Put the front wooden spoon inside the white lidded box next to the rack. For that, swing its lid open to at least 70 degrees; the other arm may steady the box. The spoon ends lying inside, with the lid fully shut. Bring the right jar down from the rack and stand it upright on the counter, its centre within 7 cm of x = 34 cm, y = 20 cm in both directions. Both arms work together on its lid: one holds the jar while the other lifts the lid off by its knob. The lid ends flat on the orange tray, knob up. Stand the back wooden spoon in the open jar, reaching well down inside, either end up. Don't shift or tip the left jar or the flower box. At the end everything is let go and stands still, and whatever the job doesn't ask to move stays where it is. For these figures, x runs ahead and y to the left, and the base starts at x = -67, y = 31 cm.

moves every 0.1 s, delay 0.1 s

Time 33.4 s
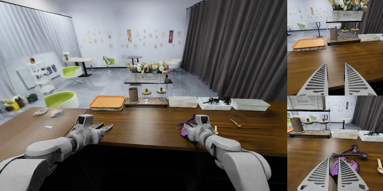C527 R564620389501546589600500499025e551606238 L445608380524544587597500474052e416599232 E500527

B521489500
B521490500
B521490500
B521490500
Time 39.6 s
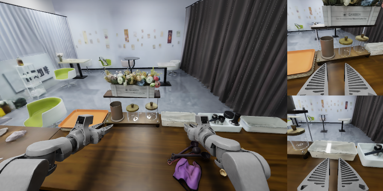C527 R563627389500546589600500500026e553612238 L444615378522544587597500475052e417606229 E500527

R485516528501502500500e514502516
R489522528500504500500e517501518
R496528525498505499500e518500520
R504529520497506499500e517500520
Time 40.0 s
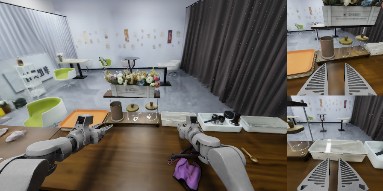C527 R556635399502547588600501497026e557613244 L444615378522544587597500475052e417606229 E500527

R509525514497506499500e514499516
R509517508498505499500e509499510
R505506504e505500505
R502501501
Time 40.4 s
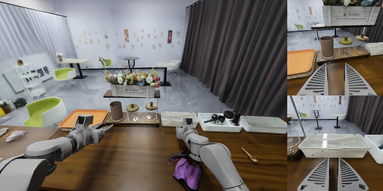C527 R559644403509550586599500490026e562613249 L444615378522544587597500475052e417606229 E500527

R500500501
hold
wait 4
R501499505
R501498509
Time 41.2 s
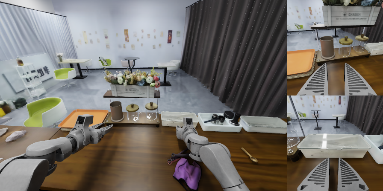C527 R559644404509550586599500489026e562612250 L444615378522544587597500475052e417606229 E500527

R501498512
R501498512
R500495510
R499491508
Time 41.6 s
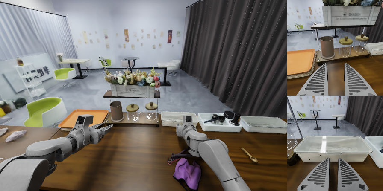C527 R560643408510550586599499489026e562612254 L444615378522544587597500475052e417606229 E500527

R499487504
R501484501
R502474503
R502467506
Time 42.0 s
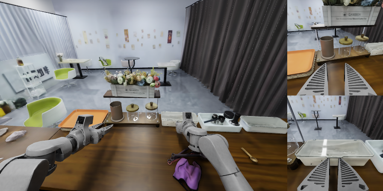C527 R559638410509550586599500490026e562611258 L444615378522544587597500475052e417606229 E500527

R502463513
R502463517
R503466520
R503470522
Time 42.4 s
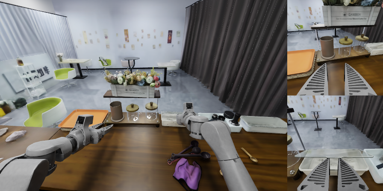C527 R560623415509550586599500490026e560608268 L444615378522544587597500475052e417606229 E500527

R503479519
R503484516e507491521
R502489514e510492517
R505490514
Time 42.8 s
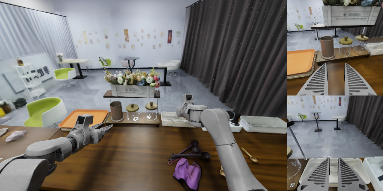C527 R560618421509550586599500490026e560605276 L444615378522544587597500475052e417606229 E500527

R504493510
R502494510
R501494511
R500494511
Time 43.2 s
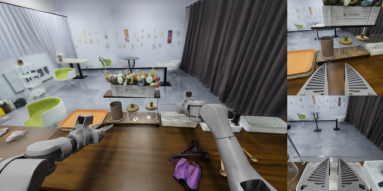C527 R562615426509550586599500489026e562603281 L444615378522544587597500475052e417606229 E500527

R500495510e509494509
R500496510e510495509
R505496510
R503497508
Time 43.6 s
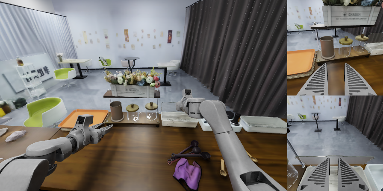C527 R562614430509550586599500489026e563601284 L444615378522544587597500475052e417606229 E500527

R501498507
R500498507
R500498507
R501498506e508496505
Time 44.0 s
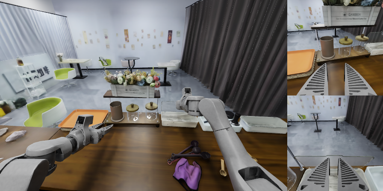C527 R562613432509550586599500490026e564599286 L444615378522544587597500475052e417606229 E500527

R502498506e509496504
R505498505
R502499504
R500499503
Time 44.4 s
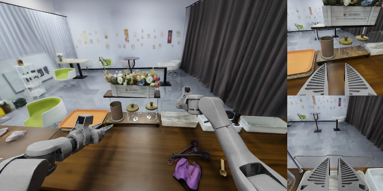C527 R562613434509550586599500489026e566598288 L444615378522544587597500475052e417606229 E500527

R500499503
R500499503
R500500503
R500500503e507497503
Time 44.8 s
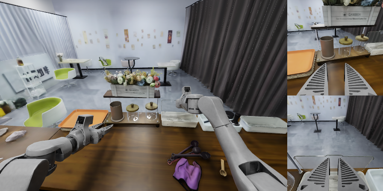C527 R562613435509550586599500489026e566598289 L444615378522544587597500475052e417606229 E500527

R500499503e508497503
R504498504
R503499503
R501500503
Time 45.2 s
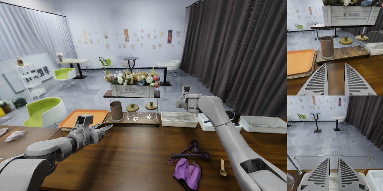C527 R562613436509550586599500489026e568597289 L444615378522544587597500475052e417606229 E500527

R499500503
R499499503
R500499503
R500499503
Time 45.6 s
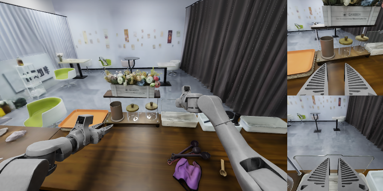C527 R562613437509550586599500489026e568596290 L444615378522544587597500475052e417606229 E500527

R500499502
hold
hold
hold
hold
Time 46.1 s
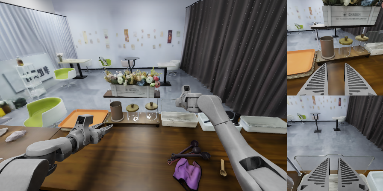C527 R562613438509550586599500490026e568596290 L444615378522544587597500475052e417606229 E500527

hold
R503503496499500500500e503501498
R509510483497500502500e510505491
R517519466495501503500e518511481
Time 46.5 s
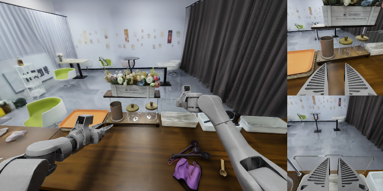C527 R563613436508551586599501490026e570597288 L444615378522544587597500475052e417606229 E500527

R523526451493501502500e524514471
R522527441492500501500e528514467
R519523438492498499500e529512465
R515518442492497497500e526508467
